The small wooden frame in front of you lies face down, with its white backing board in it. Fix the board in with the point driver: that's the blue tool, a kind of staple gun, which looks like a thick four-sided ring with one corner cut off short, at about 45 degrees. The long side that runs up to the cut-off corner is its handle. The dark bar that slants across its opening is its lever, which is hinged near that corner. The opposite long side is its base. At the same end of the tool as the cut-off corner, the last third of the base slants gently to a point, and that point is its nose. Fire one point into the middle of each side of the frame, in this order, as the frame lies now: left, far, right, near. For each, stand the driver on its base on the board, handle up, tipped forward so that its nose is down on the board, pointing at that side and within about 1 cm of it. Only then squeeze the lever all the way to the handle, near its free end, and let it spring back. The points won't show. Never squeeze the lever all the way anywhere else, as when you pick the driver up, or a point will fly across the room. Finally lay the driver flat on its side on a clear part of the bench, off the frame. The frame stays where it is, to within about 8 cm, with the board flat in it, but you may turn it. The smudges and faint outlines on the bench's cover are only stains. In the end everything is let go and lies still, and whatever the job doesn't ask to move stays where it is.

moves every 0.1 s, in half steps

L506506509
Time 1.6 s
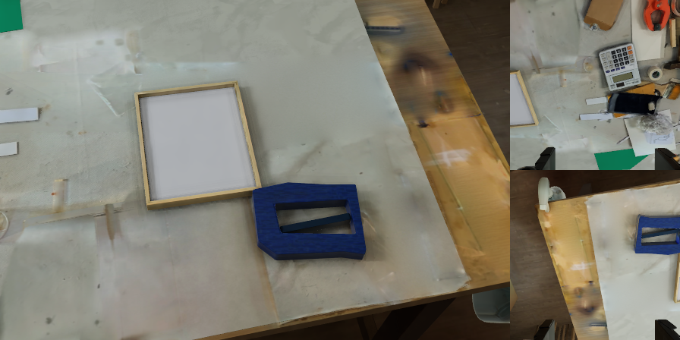C558 R588615347498589546400500495087 L404613337498588547400502494087

L522520532495500497500
L547546566491500496500
L578582605483498493500
L612620637477498491500
L642664661470496491500
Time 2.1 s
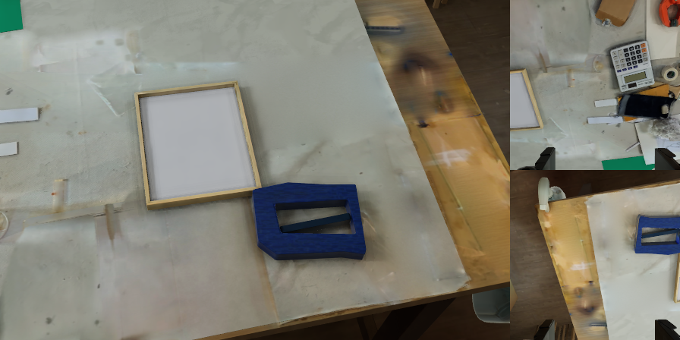C558 R588615347498589546400500495087 L412622349500591542400504493087

L619640628476496493500
L639672629471496492500
L656708626468494493500
L629672598475496495500
L647710593471494497500
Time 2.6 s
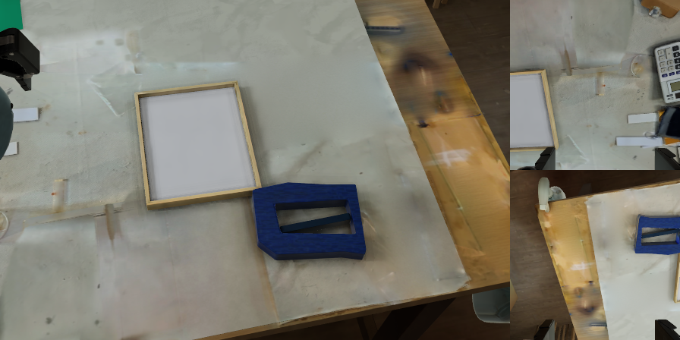C558 R588615347498589546400500495087 L431645367503596529401506490087

L608660562477496499500
L627698558474494499500
L640732547470492501500
L614692535476494500500
L618716523474494502500
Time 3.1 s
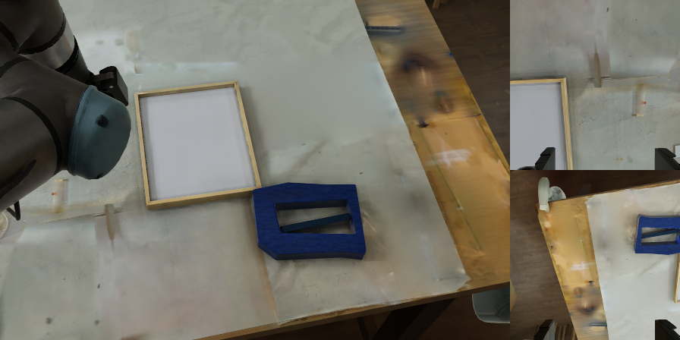C558 R588615347498589546400500495087 L452678377503599514401505486087

L614722508474494502500
L609724497475492505500
L594708487478494504500
L572664484482494505500
L546610486488496504500
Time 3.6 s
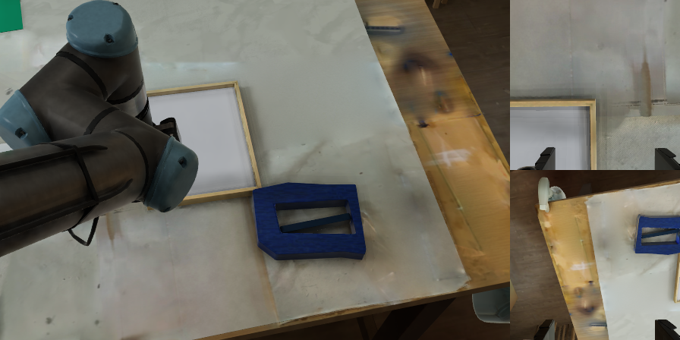C558 R588615347498589546400500495087 L467708378501600502402501482087

L527564489493498503500
L513534495
L507516497
L504508498
L501504498
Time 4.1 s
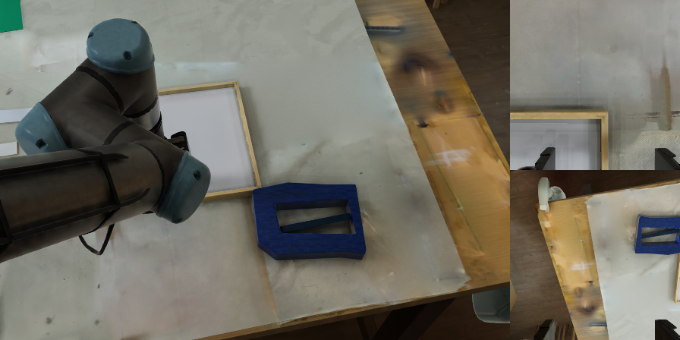C558 R588615347498589546400500495087 L469714377500600500402500482087

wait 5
R499502502
R501508506499504504500
R499520512497508508500
R500534522495514514500
R497548529494520520500
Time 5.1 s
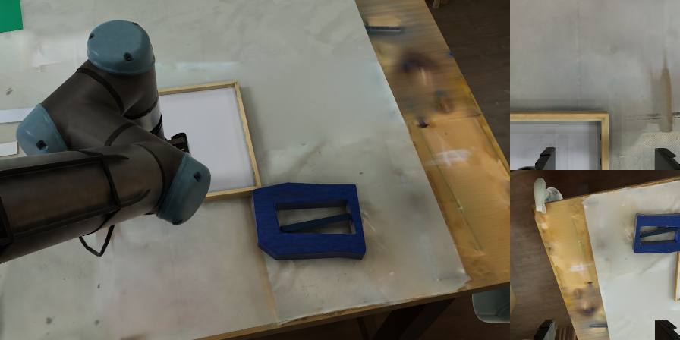C558 R588617348497589545400498498087 L469714376500600500402500482087

R496562538492526526500
R491578545488532531500
R487592551485538536500
R480606554483542539500
R474618555479548541500
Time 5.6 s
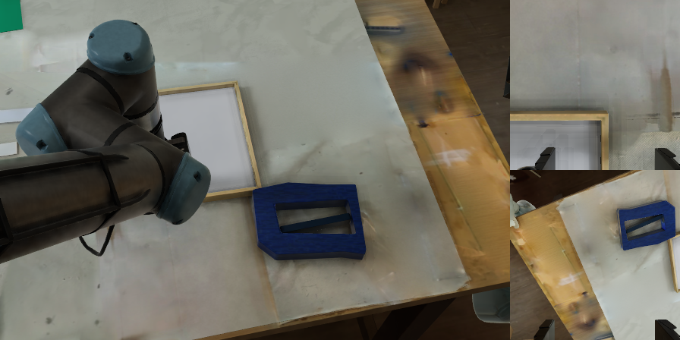C558 R586629355490591541403482516087 L469714376500600500402500482087

R467630555475552543500
R459640552472556544500
R450648548469558545500
R442656542467562545500
R433660537463564543500
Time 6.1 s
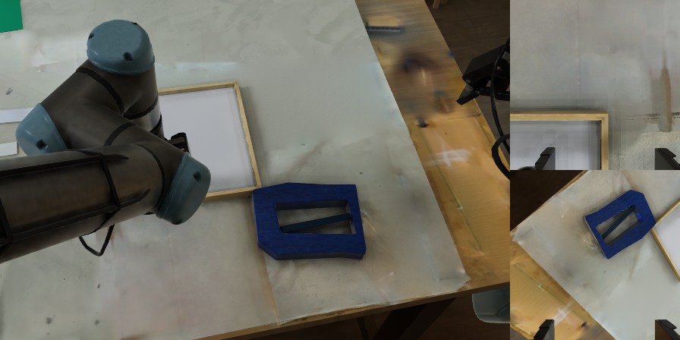C558 R580650363479592532418465546087 L469714376500600500402500482087

R428664528459564542500
R422666519457564541500
R417666508455564537500
R412664498455564534500
R410660489452564530500
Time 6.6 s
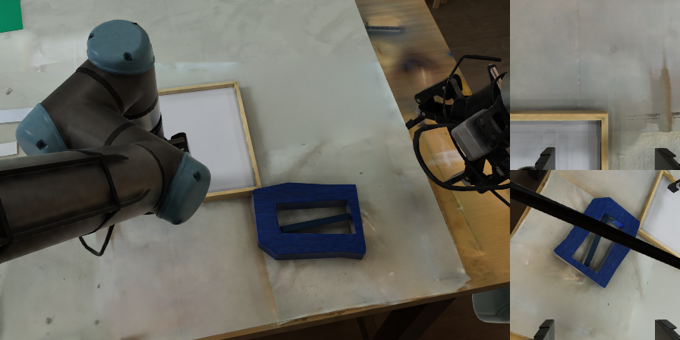C558 R570672366469593521444464575087 L469714376500600500402500482087

R410652479452562528500
R410644472451560525500
R413636467454556522500
R417624462454552517500
R423612460458548515500
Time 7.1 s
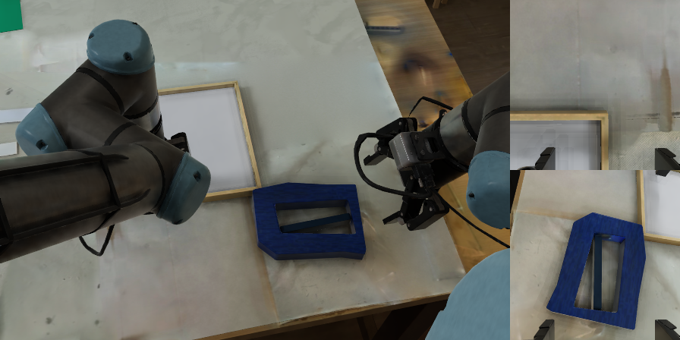C558 R555696362461592508477482596087 L469714376500600500402500482087

R432600458460542512500
R441586459466536508500
R450572463471530507500
R460556470478524504500
R470540477483518503500
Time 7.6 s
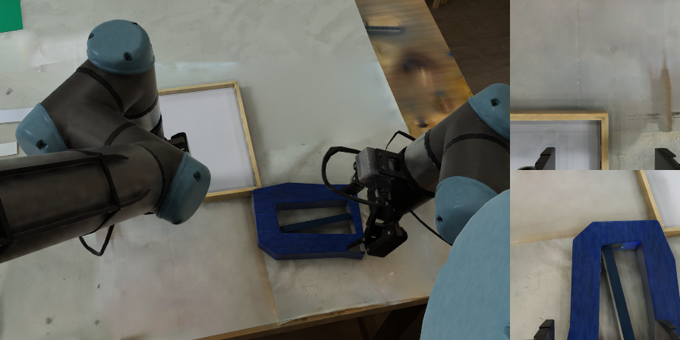C558 R547708356458591500496498600087 L469714376500600500402500482087

R481526485489512502500
R488514492494506501500
R493508495
R497504498
hold
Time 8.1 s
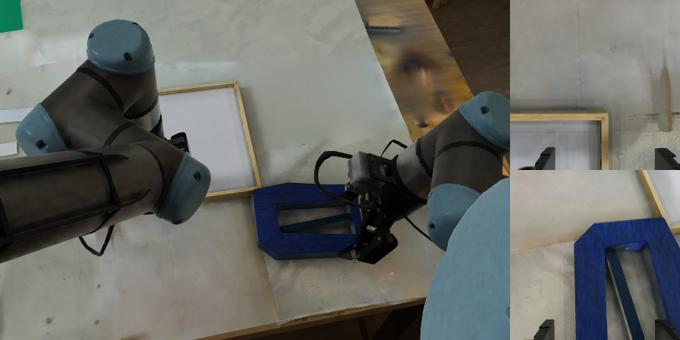C558 R545710355457590499500501600087 L469714376500600500402500482087

hold
hold
R500502500 L500502500500500500460
R499502502 L500504500500500500460
R499504502 L500506500500500500460
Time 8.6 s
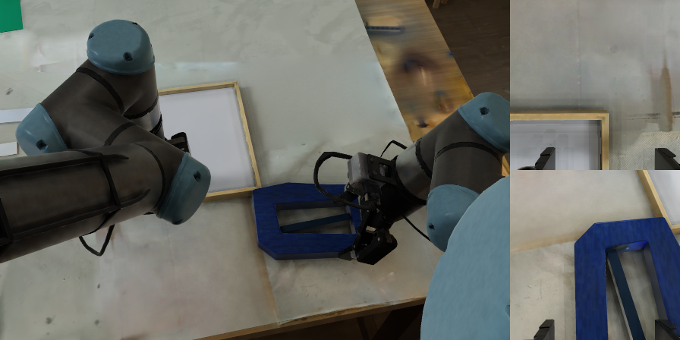C558 R545711355457590499500501600087 L470714377500600500402500482080

R499504502 L500508500
R501504503 L498508499500500500463
R501504503 L498510499500500500479
R501506503 L498510499498500499489
R501506503 L498510499498500499488
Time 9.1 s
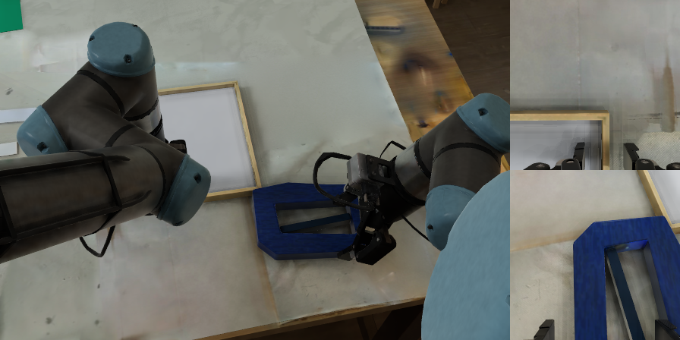C558 R545711355457590499500501600087 L470715377500600500402500482038

R499506502 L497510498
R499506502 L498510499
R499504502 L498510499
R499504502 L498510496
R499504502 L498510496
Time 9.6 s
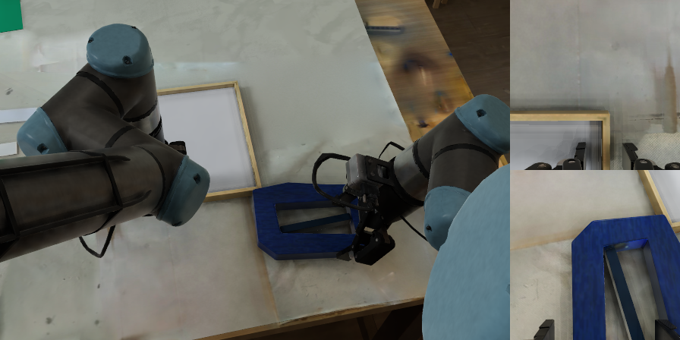C558 R545712355457590499500501600087 L470716377501600500402501482036

R500500500 L500500500
hold
L500498500
L498496499
hold
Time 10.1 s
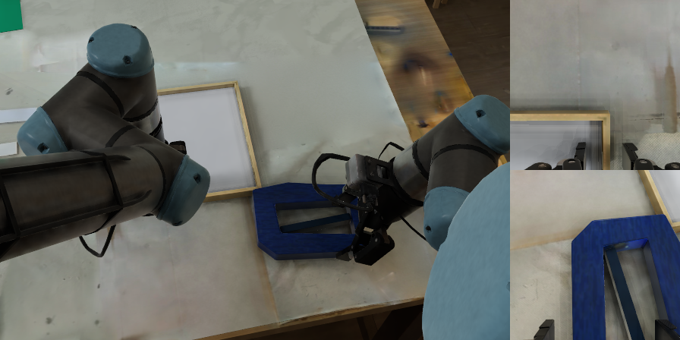C558 R545713355457590499500501600087 L470716377500600500402500482036

hold
hold
hold
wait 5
R501504503 L501498498500500500492
R501508506 L499496497500498500492
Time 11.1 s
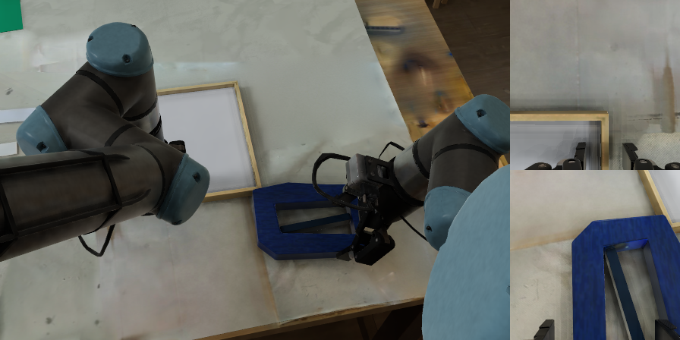C558 R545712355457590499500501600087 L469716377500600500402500482036

R501514506 L498496496500498500482
R499520504 L499496494502498501482
R499516504 L499498494500498500489
R499518502 L498500496500500500490
R499520502
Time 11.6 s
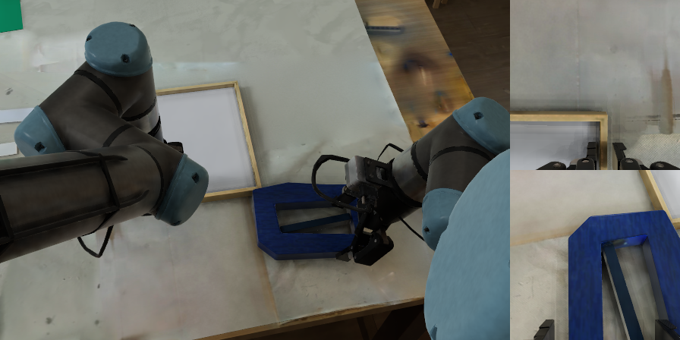C558 R545715356457590499500501600087 L469715376500600500402500481017

R500518500
R500520500
R498518499
R498518499
R498514499
